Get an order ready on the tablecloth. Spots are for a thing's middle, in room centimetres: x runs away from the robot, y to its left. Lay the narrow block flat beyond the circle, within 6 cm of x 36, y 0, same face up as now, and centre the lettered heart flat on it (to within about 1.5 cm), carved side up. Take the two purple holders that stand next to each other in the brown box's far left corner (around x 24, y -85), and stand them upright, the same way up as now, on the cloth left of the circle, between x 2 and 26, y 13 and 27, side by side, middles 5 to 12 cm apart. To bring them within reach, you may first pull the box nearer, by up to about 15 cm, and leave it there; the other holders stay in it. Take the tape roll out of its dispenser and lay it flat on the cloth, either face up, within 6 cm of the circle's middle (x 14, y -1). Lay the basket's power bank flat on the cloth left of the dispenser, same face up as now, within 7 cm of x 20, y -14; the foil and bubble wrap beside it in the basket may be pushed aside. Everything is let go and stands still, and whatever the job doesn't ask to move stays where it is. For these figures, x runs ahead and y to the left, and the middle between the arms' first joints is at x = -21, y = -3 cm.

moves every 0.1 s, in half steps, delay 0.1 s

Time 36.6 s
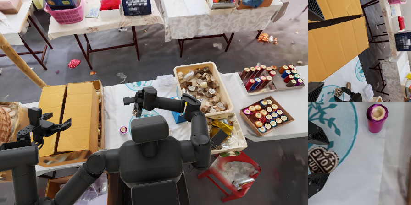C561 R461807402470595491473500596056e552740368 L379718356522560577596501471108e381716243

hold
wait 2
R512504529500516500490
R525508556500530500490
R521506547500526500490
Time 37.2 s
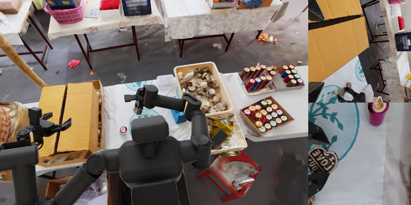C561 R463807407470595494480499598056e552739368 L379718356522560577596501471108e381716243

R519506545500524500490
R523508557500530500490
R521506547498526500490
R519506545498524502490
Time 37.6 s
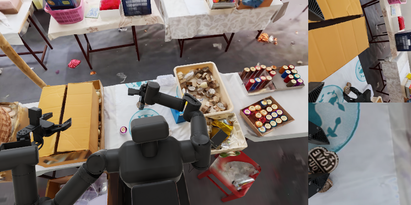C561 R468808418470595500500499600056e550740368 L379718356522560577596501471108e381716243

R523508555500530502490
R521508545500526500490
R514518535500520500490
R516530541500522500490
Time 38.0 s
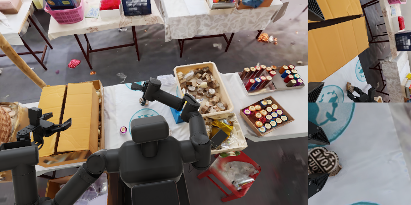C561 R473810428470595507519499598056e547741367 L379718356522560577596501471108e381716243

R513534525498514500490
R502526506
R498514498500500500524e502496502
R500504500500500500524e506494504
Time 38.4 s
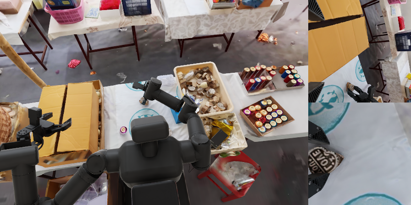C561 R474815431470595507525500597057e545742367 L379718356522560577596501471108e381716243

R504498504502500498521
R504500504502502500509
hold
hold
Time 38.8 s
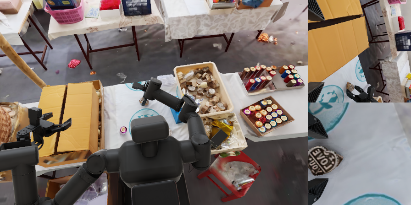C561 R474815431470595508525500597079e545742367 L379718356522560577596501471108e381716243

hold
hold
R510464499500500498528
R518426495500500500528
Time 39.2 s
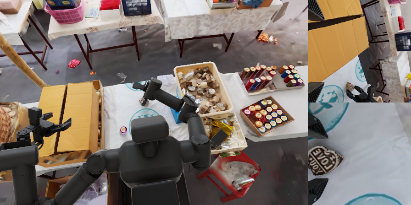C561 R475814430471595507526501597085e548741367 L379718356522560577596501471108e381716243

R536414498502498500522
R558426493502498500509
R569436490
R569436486
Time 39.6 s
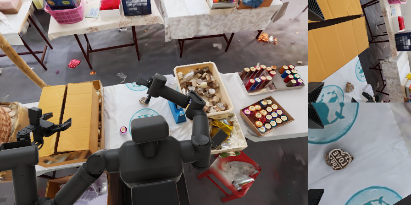C561 R486798428470595507525500597108e559736369 L379718356522560577596501471108e381716243

R567434488
R567432490
R538458494
R512484501
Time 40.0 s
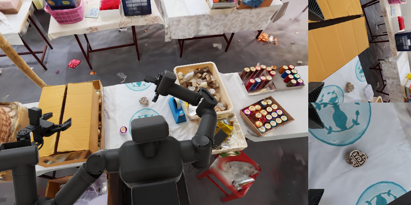C561 R497788426470595508525500597108e570731369 L379718356522560577596501471108e381716243

hold
hold
hold
R528502494499490510500
R555504487499480520500
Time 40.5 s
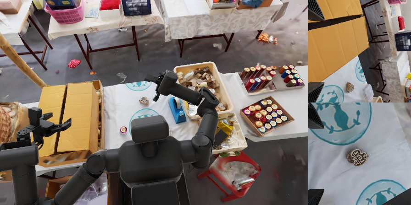C561 R498786425467594507520500598108e576731366 L379718356522560577596501471108e381716243

R579508489499480522500
R575508484499478524500
R575508486499478524500
R577508489499480522500
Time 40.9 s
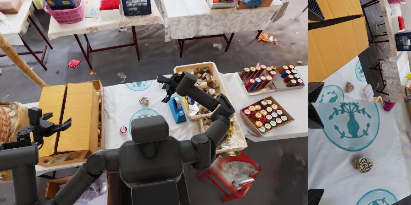C561 R510787423452588500504503600108e592733357 L379718356522560577596501471108e381716243

R577508489499480522500
R577510487499480522500
R573510488497482520500
R561510492497486516500
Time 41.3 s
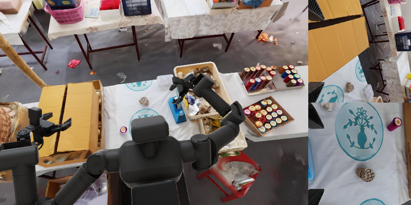C561 R526787419437577488485503599108e602733347 L379718356522560577596501471108e381716243

R548506497499488514500
R526504498500494508500
R522504499500496506500
R520500495500492508500
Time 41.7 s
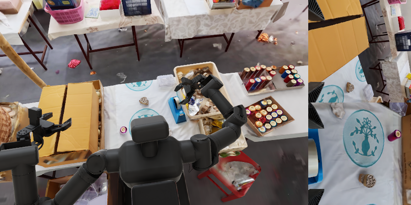C561 R533788418433572484477501597108e604733345 L379718356522560577596501471108e381716243

R522504499500494508500
R514502499500496506500
R512502499500496504500
R510500499500496504500
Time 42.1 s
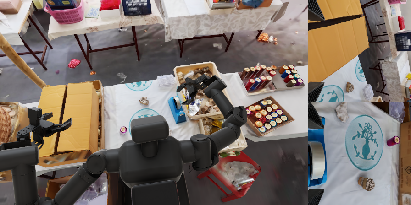C561 R537788417431570481473500596108e603734345 L379718356522560577596501471108e381716243

R508502498500498504500
R508500498500498504500
R508502498500496504500
R506500500
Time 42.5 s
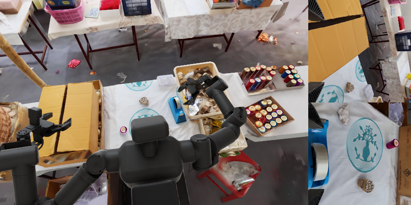C561 R539789417430568479471500596108e603734345 L379718356522560577596501471108e381716243

hold
hold
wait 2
R490528499
R480556497
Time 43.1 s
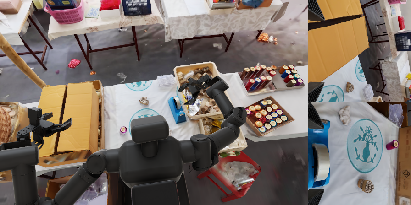C561 R539790418429567479471499596108e602736346 L379718356522560577596501471108e381716243

R477570491498498500500
R479560491
R482548493
R486538493
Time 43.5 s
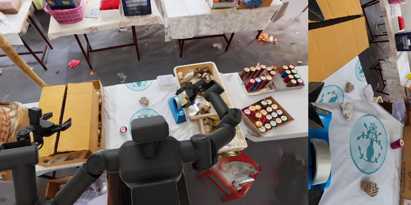C561 R535800417429567479470499595108e598740347 L379718356522560577596501471108e381716243

R488534493
R492520496
R496510496
R500506498498500500460
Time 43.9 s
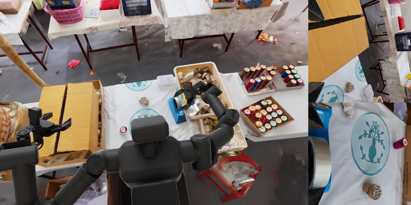C561 R533805416429567478470499595108e596742347 L379718356522560577596501471108e381716243

R500506498498500500460
R498504500500500500460
R500504498500500500460
R500504498500500500460
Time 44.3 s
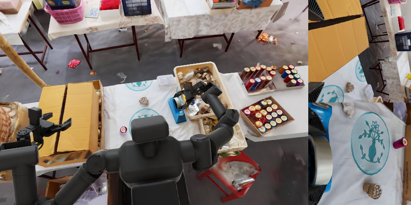C561 R533805416429567478471500596092e596742347 L379718356522560577596501471108e381716243

R500504498500500500460
R500490498
R500476498
R500438498
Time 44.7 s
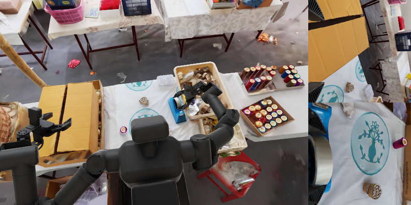C561 R533803416429567478471500596092e598740347 L379718356522560577596501471108e381716243

R500410500
R500396504e534450498
R500398504e530448502
R502440502
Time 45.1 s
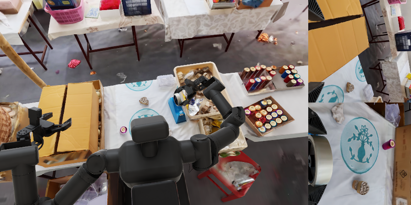C561 R533787415428566478471500596092e603735346 L379718356522560577596501471108e381716243

R500480500
hold
hold
hold
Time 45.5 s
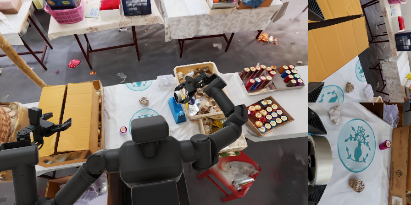C561 R533782416429567478470499596092e604731345 L379718356522560577596501471108e381716243

R485510489512490493490
R467518480525480485490
R460520472527476484490
R460520472527476484490
R460520474529476486490
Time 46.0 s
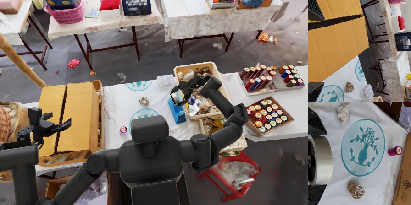C561 R526786411440578482456486589092e605731345 L379718356522560577596501471108e381716243

R460518472529476486490
R462520472527476484490
R460520472527476484490
R456518473529476486490
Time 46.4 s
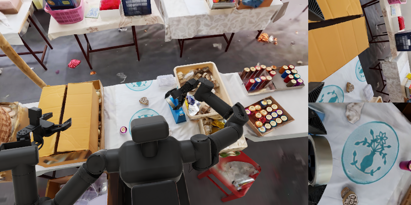C561 R520790407451586490441476577092e605731345 L379718356522560577596501471108e381716243

R456518471529476486490
R456518471527476486490
R456518471527476486490
R454518473527476486490
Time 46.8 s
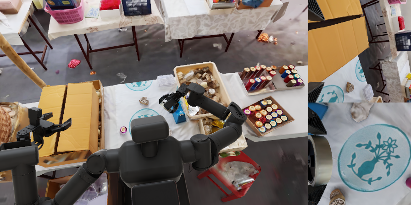C561 R511795402464593503425469558092e603733346 L379718356522560577596501471108e381716243

R454518471527474486490
R454518471529474486490
R456518471527476486490
R456518469527476486490
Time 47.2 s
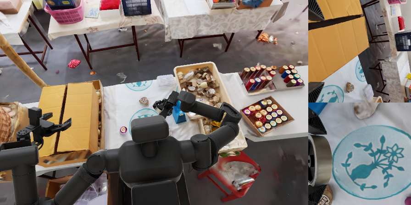C561 R502799397473595517413468537092e599736348 L379718356522560577596501471108e381716243

R454518469527476486490
R454520467527476486490
R454520469527476486490
R456522469527476486490
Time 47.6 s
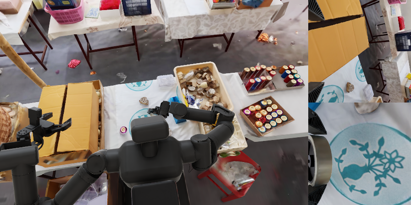C561 R494803392480592534405473516092e593742350 L379718356522560577596501471108e381716243

R456522469527476486490
R456524467527476484490
R456526467525476483490
R458528469525476483490
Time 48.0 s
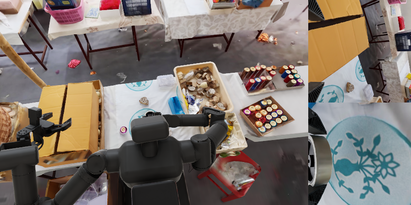C561 R487806388483586548402482497092e586746352 L379718356522560577596501471108e381716243

R460528472527476484490
R460536472525476485490
R464544472525476485490
R477552481515486491490
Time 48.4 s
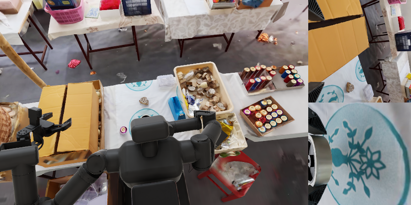C561 R478813383482575564403498476092e577752353 L379718356522560577596501471108e381716243

R489558485504494494490
R498542496
R498530496
R498514500500500502517
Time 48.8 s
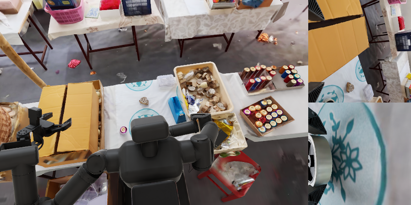C561 R477822382483574564404501473092e574755351 L379718356522560577596501471108e381716243

R498504500500500500516
R500500500502500500514
R498500500502500500508
hold
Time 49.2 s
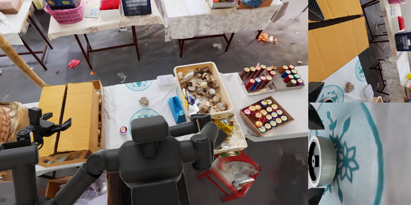C561 R477822382482574565404500474107e574756351 L379718356522560577596501471108e381716243

hold
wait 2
R513456489496500500500
R523410477490500497500
R545392485480498497476
